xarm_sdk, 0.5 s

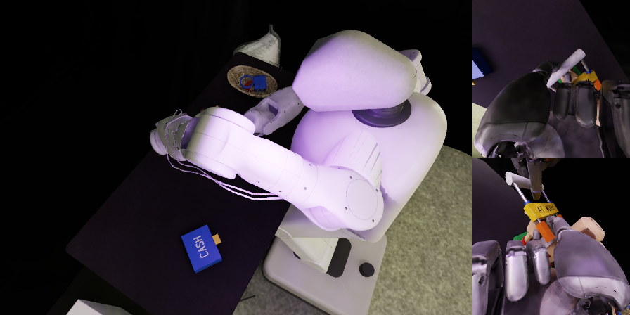R 475 71 130, 75 66 -4, 18 -14 97, 28, tips -48 -76 199, -45 -112 199, -25 -77 96, -5 -81 91, 14 -87 80. L 524 168 157, 48 17 -86, 4 -98 -17, 16, tips -40 83 193, -40 107 193, -22 72 103, -2 75 100, 16 82 87. Camera 62 534 1045, 27 -43 -86, -85 -53 0
right.set_servo_cartesian([475.2, 71.0, 130.1, 92.5, -13.0, 131.1])
right.set_gripper_position(258)
right.move_thumb(-47.8, -75.6, 199.1)
right.move_index(-45.4, -111.8, 198.9)
right.move_middle(-25.5, -76.6, 96.1)
right.move_ring(-5.2, -81.3, 91.4)
right.move_little(14.1, -86.7, 80.5)
left.set_servo_cartesian([524.0, 168.5, 157.0, -168.9, -28.6, -2.8])
left.set_gripper_position(141)
left.move_thumb(-40.1, 83.2, 193.4)
left.move_index(-39.6, 107.0, 193.1)
left.move_middle(-21.9, 71.8, 103.0)
left.move_ring(-2.0, 75.1, 100.0)
left.move_little(16.0, 82.4, 87.5)

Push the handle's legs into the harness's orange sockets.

right.set_servo_cartesian([466.6, 62.1, 131.6, 92.2, -12.8, 131.1])
right.set_gripper_position(302)
right.move_thumb(-48.4, -74.4, 199.5)
right.move_index(-45.7, -112.8, 199.1)
right.move_middle(-25.6, -76.7, 96.0)
right.move_ring(-5.2, -81.2, 91.5)
left.set_servo_cartesian([524.0, 171.4, 148.0, -173.4, -28.3, -0.6])
left.set_gripper_position(0)
left.move_index(-39.8, 107.5, 193.3)
